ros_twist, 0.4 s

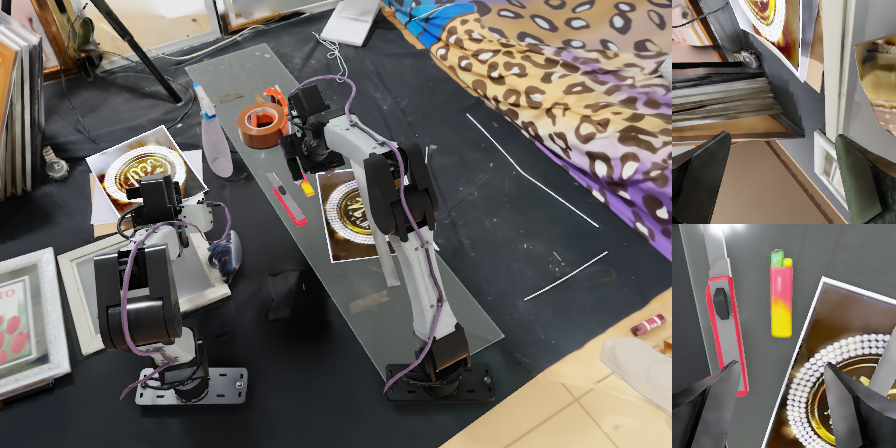R 474 11 84, 47 23 -86, 40 -92 -2, 68. L 327 370 122, 71 39 -59, -61 -9 -78, 87. Camera -415 -24 1040, 61 -1 -79, -2 -100 0

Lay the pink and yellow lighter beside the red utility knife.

right_twist: {linear: {x: -0.054, y: -0.027, z: 0.040}, angular: {x: 0.01, y: -0.01, z: 0.00}}
right_gripper: {position: 0.087}
left_twist: {linear: {x: 0.000, y: 0.000, z: 0.000}, angular: {x: 0.00, y: 0.00, z: 0.00}}
left_gripper: {position: 0.087}
